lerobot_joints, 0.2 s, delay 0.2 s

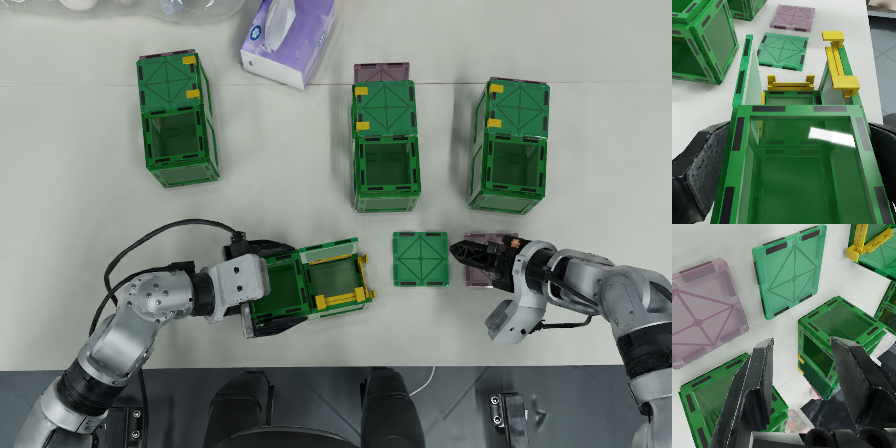R joints -64 -85 68 6 -51 -50 -6, 285 -178 76, 32 57 -76, -2 81 59, 37. L joints -16 46 -15 -28 -24 35 -49, 235 37 76, 21 -85 -48, -97 -24 -1, 81. Camera 123 -20 860, 24 1 -97, 4 -100 0
{"right_j1.pos": -64.4, "right_j2.pos": -85.4, "right_j3.pos": 68.0, "right_j4.pos": 5.8, "right_j5.pos": -51.0, "right_j6.pos": -50.3, "right_j7.pos": -5.9, "right_grip.pos": 43, "left_j1.pos": -16.3, "left_j2.pos": 46.2, "left_j3.pos": -14.9, "left_j4.pos": -28.4, "left_j5.pos": -24.5, "left_j6.pos": 35.2, "left_j7.pos": -49.0, "left_grip.pos": 95}

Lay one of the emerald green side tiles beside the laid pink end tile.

{"right_j1.pos": -69.4, "right_j2.pos": -75.7, "right_j3.pos": 68.0, "right_j4.pos": -8.0, "right_j5.pos": -25.8, "right_j6.pos": -33.4, "right_j7.pos": 26.5, "right_grip.pos": 42, "left_j1.pos": -15.2, "left_j2.pos": 46.3, "left_j3.pos": -15.2, "left_j4.pos": -27.9, "left_j5.pos": -24.2, "left_j6.pos": 36.1, "left_j7.pos": -48.3, "left_grip.pos": 77}
